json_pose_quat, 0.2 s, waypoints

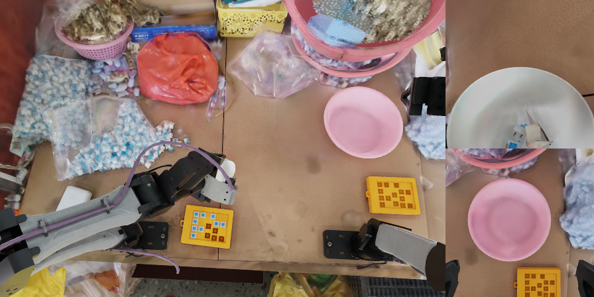R 276 -342 300, 46 0 -89, 1 -100 0, 90. L 170 79 78, 46 -52 -72, -75 21 -63, 69. Camera -30 53 842, 32 2 -95, 5 -100 0
{"right": {"position": [0.276, -0.342, 0.300], "rotation": [0.001, -0.972, -0.003, -0.236], "gripper": 0.090}, "left": {"position": [0.170, 0.079, 0.078], "rotation": [0.051, -0.508, 0.776, -0.371], "gripper": 0.069}}

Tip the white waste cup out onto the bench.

{"left": {"position": [0.168, 0.087, 0.071], "rotation": [0.123, -0.498, 0.787, -0.343], "gripper": 0.063}}
